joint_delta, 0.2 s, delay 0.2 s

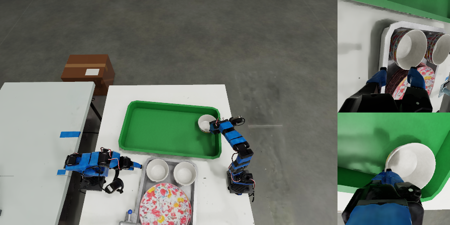R joints 72 9 8 56 2, 252 -223 64, 27 11 -96, 90 32 29, 2. L joints -4 -52 44 65 4, 10 138 133, 3 -55 -83, 6 -83 55, 39. Camera -199 -33 934, 53 4 -85, 5 -100 -1

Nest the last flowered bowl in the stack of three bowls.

R499513457532499498 L500500500500500502
